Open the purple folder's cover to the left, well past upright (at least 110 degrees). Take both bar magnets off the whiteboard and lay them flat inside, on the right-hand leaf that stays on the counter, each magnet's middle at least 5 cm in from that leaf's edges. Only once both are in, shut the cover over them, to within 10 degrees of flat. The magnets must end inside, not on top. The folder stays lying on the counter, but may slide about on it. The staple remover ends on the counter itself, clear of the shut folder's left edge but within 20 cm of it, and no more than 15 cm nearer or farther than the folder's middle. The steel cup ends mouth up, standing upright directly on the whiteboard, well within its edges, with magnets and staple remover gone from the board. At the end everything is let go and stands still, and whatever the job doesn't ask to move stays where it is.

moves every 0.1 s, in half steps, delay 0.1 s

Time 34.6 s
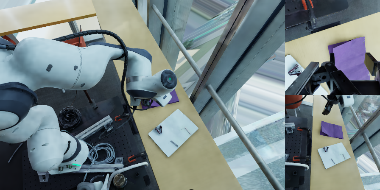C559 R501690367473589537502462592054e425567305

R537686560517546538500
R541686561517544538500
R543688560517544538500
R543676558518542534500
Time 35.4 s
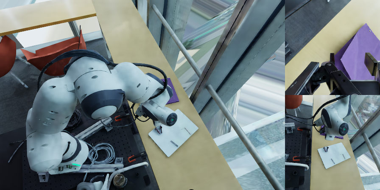C559 R505743381464569563555461574054e468595321

R529552530510516510500
R524526523507510506500
R519506516506508501500
R516496513506506501500
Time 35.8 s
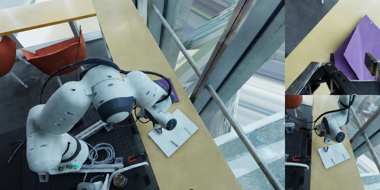C559 R507750383465566566560462571054e474603322

R510492510506506501500
R509494508504504501500
R507494506504504501500
R505496505
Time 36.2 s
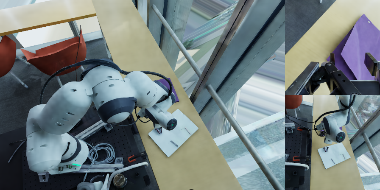C559 R508750384465566567560461570054e474603322

R504498503
hold
hold
hold
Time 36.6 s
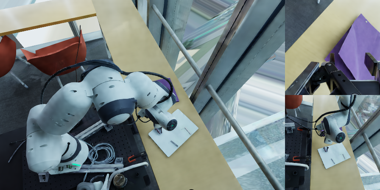C559 R509749385466565568562461568054e475604321

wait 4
R502518511
R504536521
R502548531
R501556537
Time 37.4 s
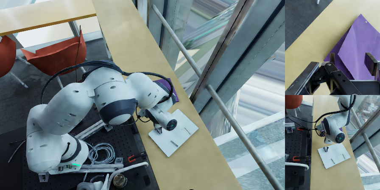C559 R509751386466564569562460568054e476606322

R500550539498500500460
R500540541496500497460
R504520531495500497460
R507504524495500495460
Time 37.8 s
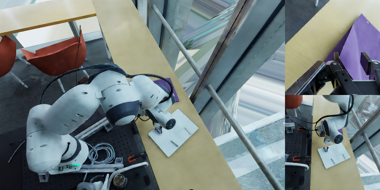C559 R508756392465562570562460567036e478611323

R511492516493502496469
R514484511493502496479
R513480509493502496490
R509478508490502498492
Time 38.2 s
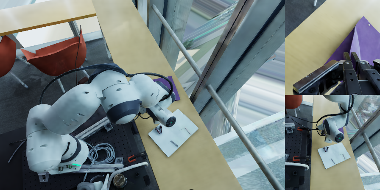C559 R509755395465562571561458567007e478612324

R507480506490502500493
R504482503490502500494
R498490498490502500495
R495496495489502502500
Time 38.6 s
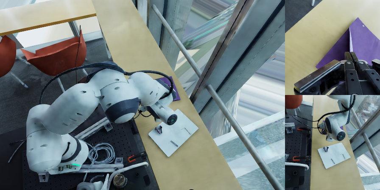C559 R511752397466562571561457566004e477610325

R493500493489502502500
R492500490489502502497
R492500490489500502497
R492500490489500502497
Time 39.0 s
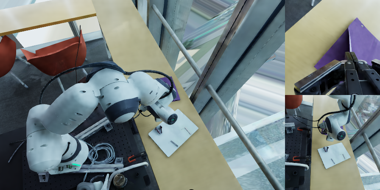C559 R511751397466562571561457566003e477610325

R492502490490500500497
R492502488492498498497
R492502488494498499497
R493504486
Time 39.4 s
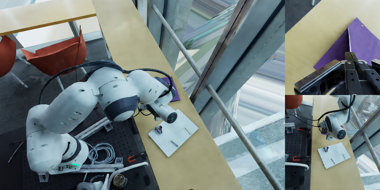C559 R511751398467563570562459567003e476609326

R494504489
R496506491
R499506496
R499506496
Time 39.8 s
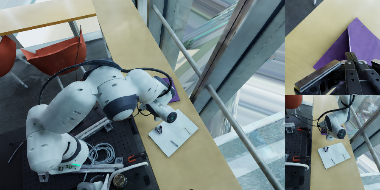C559 R510751397466564569562460568003e475608326

R498506498
R498506498
R513474495487492491497
R528444491477484483497
R544410482463472470497
R553382482459462461497
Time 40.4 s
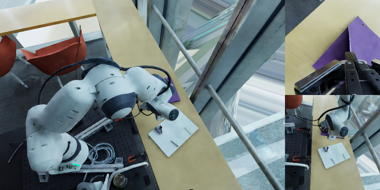C559 R512749394465571562556463574003e473605327

R542368494457458452498
R525368505455456450498
R497382524455456448498
R476396536455456448498
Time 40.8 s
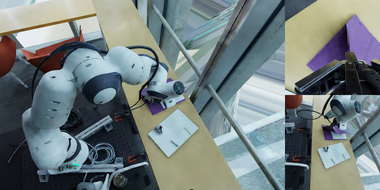C559 R520732392474590534529473592002e459592332

R447412559452456443498
R428424573448456443498
R408444594446458442498
R397462606444460444498
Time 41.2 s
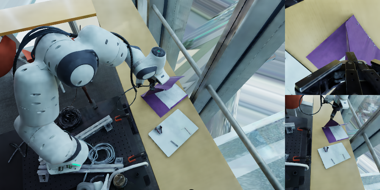C559 R514719401499600504501496600002e442584339

R398492610448466453540
R404514609448472463540
R433538609467488491540
R460554616485502513535
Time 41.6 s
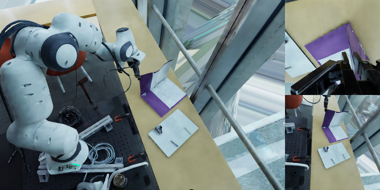C559 R494717418524595482484522596019e426585349

R475570613501512533526
R469582612512520549516
R455592611519520559507
R443596611522520564500
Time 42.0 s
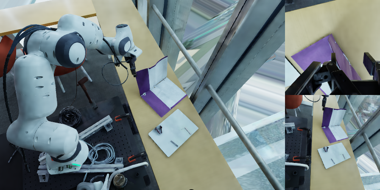C559 R488725433513598482488519597050e428595359

R432592615522518562500
R425586618522516562500
R426550614520512553500
R431516608519510549500
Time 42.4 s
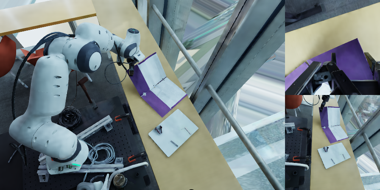C559 R479738446488599493495507600050e437607363

R448470587515506538500
R460436567512502529500
R472430545510500522500
R476438530506500520500
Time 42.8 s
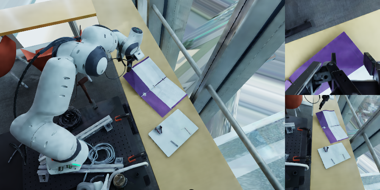C559 R474737456477597499499501600050e441612365

R476456516504500519500
R478470510503500517500
R478480508503500517500
R478484508503500517500
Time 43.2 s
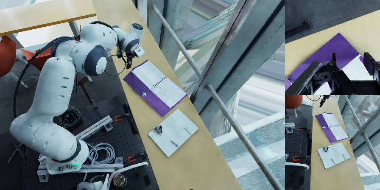C559 R473732458476597500499500600050e441611364

R478484508503500517500
R478484510503500517500
R484486509504498513500
R491490506502498509500
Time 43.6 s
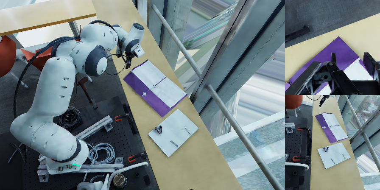C559 R471731458472596500500499600050e441611364

R495496505
R498502502
R500504502
R500506502
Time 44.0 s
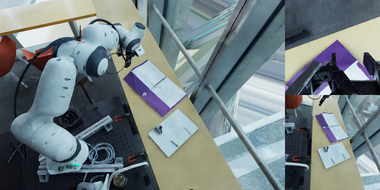C559 R471730459469595501499498600050e442611364

R500506502
R502506500
R502506502
R502504502
hold
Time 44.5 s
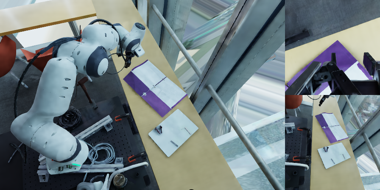C559 R470730459468595501499499600050e442611364

hold
hold
hold
R521504467500504498486
R539510437499510496486
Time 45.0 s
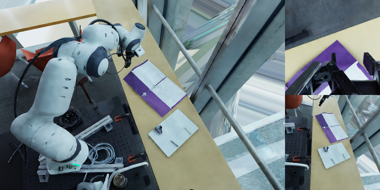C559 R471730459469595501499499600047e443611363

R570518386498518491489
R589518343498522491500
R597512314498526489500
R596506299498528489500
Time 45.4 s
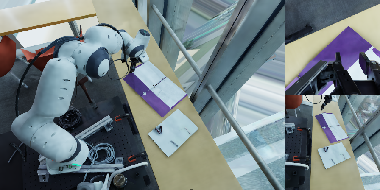C559 R482736446472596502507500600036e445608361

R590502296496528489500
R584502297496528489500
R579502302498528489500
R580504306498528489500
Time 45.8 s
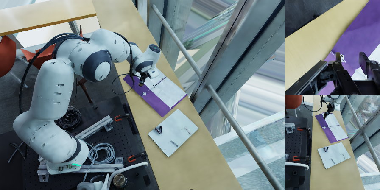C559 R500739418478598502521503598036e449601352

R580506308498526487500
R581506310498526487500
R583508313498526487500
R584508317498528487500
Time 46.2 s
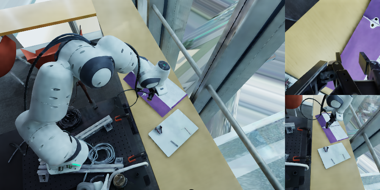C559 R516743390484599502535504594036e454597344

R586508319498528487500
R587510322498526487500
R589512324498526487500
R591516324498526487500
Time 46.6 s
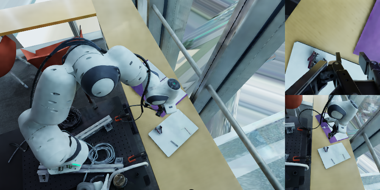C559 R534746359491600502550503586036e461597336

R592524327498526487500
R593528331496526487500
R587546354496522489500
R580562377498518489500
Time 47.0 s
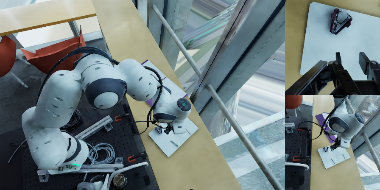C559 R545749335495600501561502579036e468599329

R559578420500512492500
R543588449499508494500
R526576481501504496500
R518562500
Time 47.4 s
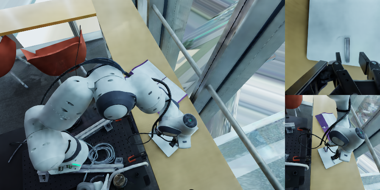C559 R553758321498600500567502575036e475608325

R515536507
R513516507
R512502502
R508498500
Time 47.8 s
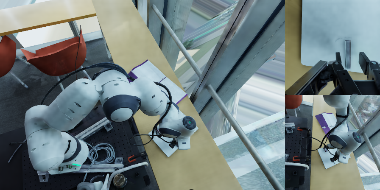C559 R554765321498600499567502575036e478614326

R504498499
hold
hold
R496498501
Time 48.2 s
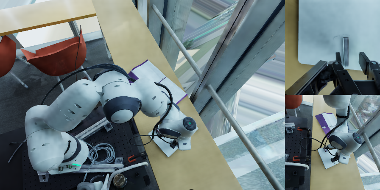C559 R556765321499600501567500574036e479614325

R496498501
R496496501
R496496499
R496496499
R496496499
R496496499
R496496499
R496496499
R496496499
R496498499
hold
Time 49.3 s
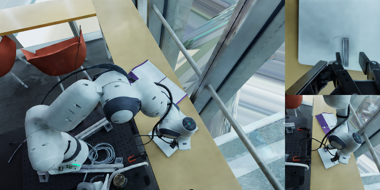C559 R555765321499600501567500574036e479613325

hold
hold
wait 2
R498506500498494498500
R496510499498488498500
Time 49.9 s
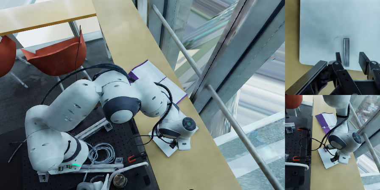C559 R555765321499600501567500575036e479613325

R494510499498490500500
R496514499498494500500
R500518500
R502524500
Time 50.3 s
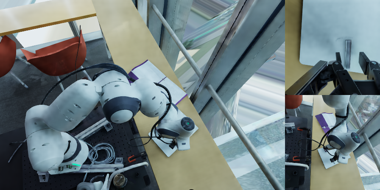C559 R554765321500600500564500577036e479613325

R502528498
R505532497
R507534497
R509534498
